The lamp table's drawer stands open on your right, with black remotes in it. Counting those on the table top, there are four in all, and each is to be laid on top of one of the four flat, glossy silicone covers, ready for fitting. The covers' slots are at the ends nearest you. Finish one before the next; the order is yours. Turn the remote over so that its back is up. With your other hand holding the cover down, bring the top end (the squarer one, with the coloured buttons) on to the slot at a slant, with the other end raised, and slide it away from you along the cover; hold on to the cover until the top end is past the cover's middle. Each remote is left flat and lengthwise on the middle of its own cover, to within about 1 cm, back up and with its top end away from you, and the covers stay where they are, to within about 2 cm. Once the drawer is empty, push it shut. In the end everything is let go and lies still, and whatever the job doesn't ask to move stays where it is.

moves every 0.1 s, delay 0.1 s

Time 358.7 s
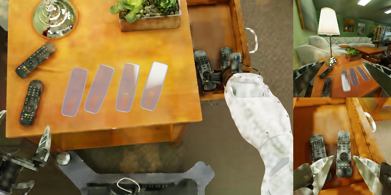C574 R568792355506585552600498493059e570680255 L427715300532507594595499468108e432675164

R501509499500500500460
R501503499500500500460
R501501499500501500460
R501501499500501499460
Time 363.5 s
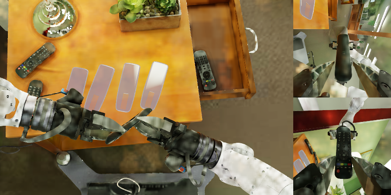C574 R493724303412469536535407507042e585683236 L483718290593532481535407512047e389643251

L499500500500500500460
R500501500500500500520 L498500500500500500460e502491507
R500501500500500500520 L499500500500500500460e502490508
R507503498499500500517 L495499501
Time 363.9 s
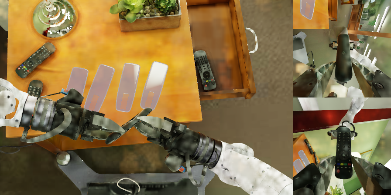C574 R493724302412469536535407507051e585683235 L483719290593532481535407512042e389641252

R514507496498500500500 L491497503
R514517502487505503500e500505485 L485501504502499503490
R509524508476509507500e498509478 L483504505503499506490
R500521511474510509500 L476514506507500513490e494479498
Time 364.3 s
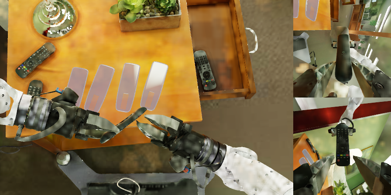C574 R497728304414472543539409517060e585683233 L479719291592536482538408511042e388639251

R493516513476509509500 L469524506510501519490e492476496
R487516516474510510460 L469523506510500520490
R484518518471511511460 L474518506508500517490
R480517520470511511460 L478516504508500515490
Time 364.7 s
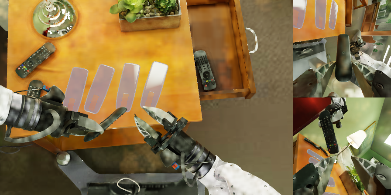C574 R495737311426483565554427542038e583686226 L467728294579560487561420500042e385633248

R478516521470511511477 L478517505508500516490
R475515522471511511490 L479516504508500516490
R474515523471511511500 L480515504508500516490
R472514525471511512500 L480515503508500515490
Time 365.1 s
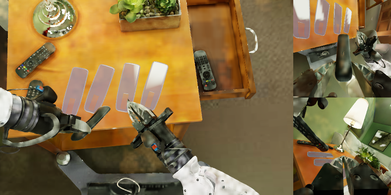C574 R488745319437503578569454557003e581688224 L458735296564577494576436492042e383630245

R470513527471511512500 L481515502508501515490
R467512530471512511500 L481515502508501516490
R466511532471512511500 L483514501508500516490
R463510532471512512500 L484514500508500516490
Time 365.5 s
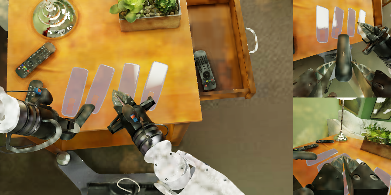C574 R475755330450535579584496555003e568692228 L448743299540592506591462484042e381628243

R464512534471512511500 L484514499507500515490
R461512535471512511500 L489511498505501512490
R460513537470512510500 L492509497503501509490
R466515531475511508500 L489514497505501511490
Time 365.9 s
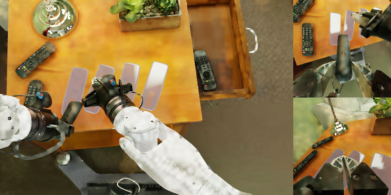C574 R459761342455560566589529535003e547692239 L441747300520597515597483481042e382628244

R473516526481509507500 L484519499507500515490
R486524512488505504500 L492520494503500510490
R497525505495502501500 L499518493500501503490
R503522499 L498514495
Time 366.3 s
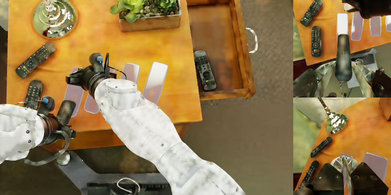C574 R449768350455570556589543519003e528683252 L437753301505597522598499480042e384630247

R503515498 L498511495
R501510499 L499508496
R501509499 L499506496
R502506499 L499504496
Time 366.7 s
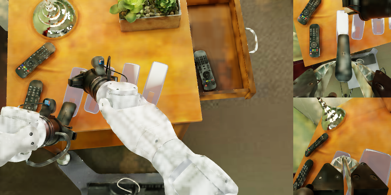C574 R450773350455570555589543518003e524679255 L437756301505597522598500479042e385631249

R502505497 L499503496
R503505497 L499503497
R503505497 L499503497
R503505497 L499501499
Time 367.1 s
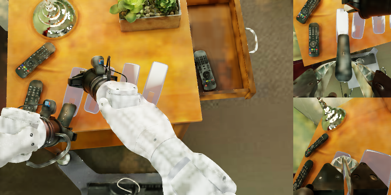C574 R449773350455570555589543518003e523679255 L437756300505597522598500479042e385631249

R503505497
R502505497
R502504497
R502504497
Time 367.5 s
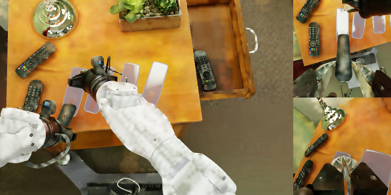C574 R449773350455570556589543518002e523679255 L437757300505597522598500480042e385631249

R502504497
R502504498 L499506502
R502504498 L497511504500501501490
R502504497 L497512502
R502504497 L499509500
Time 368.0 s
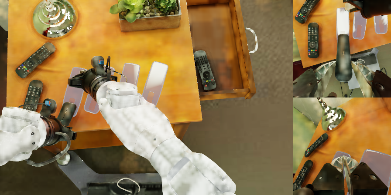C574 R449773350455570556589543518002e523678256 L436759302505597522598500479042e386632251

R502504497 L500506502
R502504497 L500505504
R502504497 L503504513
R502504497 L505503520
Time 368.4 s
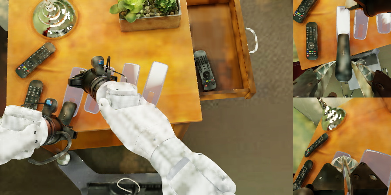C574 R449773350455570556589543518002e523678256 L436761303504597522598500479042e387633252

R502504497 L506502527
R502504497 L505503527
R502504497 L505503526
R502504497 L505503525e511510510
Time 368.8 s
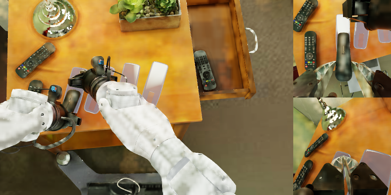C574 R449773350455570556589543518002e524679255 L439762313504598522598500479042e392635259

R503495496 L504507519505500499490e503512501
R504487495 L504510514510500497490
R514470495500500499500 L502515506512500496490
R522454497500500499500 L502516507513500497490
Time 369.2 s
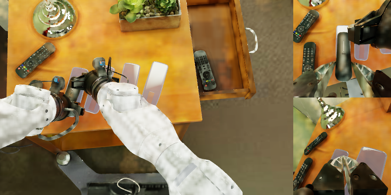C574 R452771348457572554590540517002e529683252 L440764322507594532598500479042e394639260

R543466502500499498540e548515490 L502517505512500497490
R559485505499499496540e550506498 L502517506513500497490
R573501505498498492540 L501515504511500498490
R568500504497498493521 L501513500507500498490
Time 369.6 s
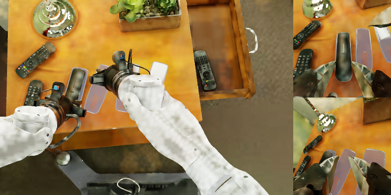C574 R468763347460576552591537517034e544688248 L441769327511586549598500479042e394644257

R569500504497499493509 L501508501504500499490
R569499505498499494500 L499505500503500500490
R569500504498498494500 L500503500501501500518e499505496
R570501504497498493500 L499503498500500500518
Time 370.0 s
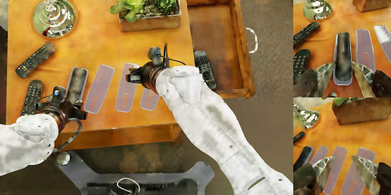C574 R499765347468583546595527519054e562687247 L442772328512582556598500479043e395647257

R569499505497499493500 L499492500500499500516
R569498507498499493500e538479508 L498485499
R569499505498499493500e538475509 L494466494
R573501505497498492500 L488453488
